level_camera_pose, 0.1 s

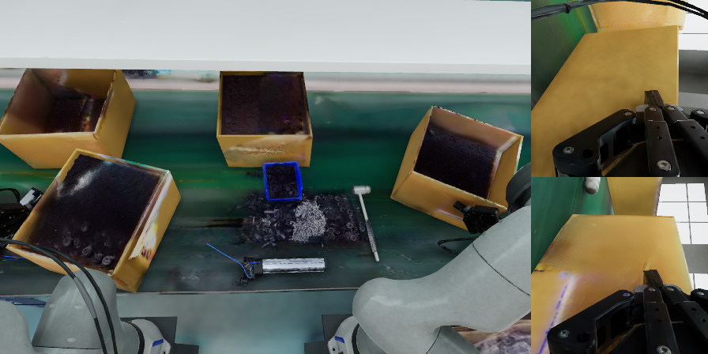R 613 815 377, -67 13 73, -8 -99 11, 0. L -614 798 354, 59 26 76, 16 -97 20, 0. Camera 942, 3 87 50, 100 -3 0
R653704344433513573492401511000 L347700339559526576516403520000

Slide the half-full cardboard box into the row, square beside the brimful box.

R657702351434513574492401510000 L354699337563524574515403518000
